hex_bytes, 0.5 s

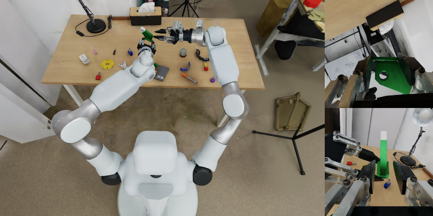R -28 605 763, -96 16 24, 20 -23 95, 29. L -71 649 773, 2 27 96, -94 -33 11, 40. Camera 877, 1 88 48, 100 -1 0

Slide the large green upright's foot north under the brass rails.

7D38068F47C88B6838B2080A7FB7FF7FC806805B6C
